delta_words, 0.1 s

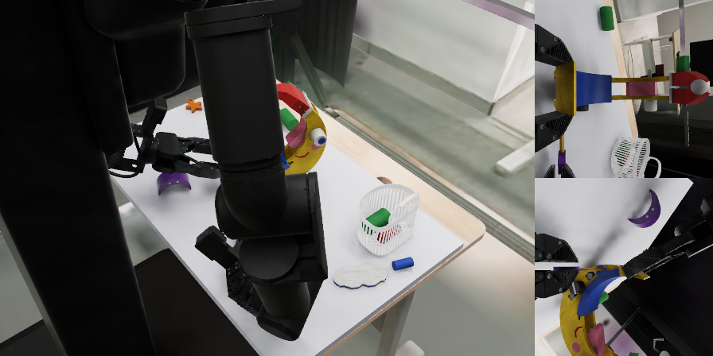R -34 851 812, -8 19 98, 73 -66 19, 11. L -95 810 936, 91 36 22, 24 0 -97, 61. Camera 898, 0 68 73, 100 0 0

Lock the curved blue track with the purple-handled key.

R left 2 away 7 tipaway 0 close 11 L right 0 tipaway 0 close 41
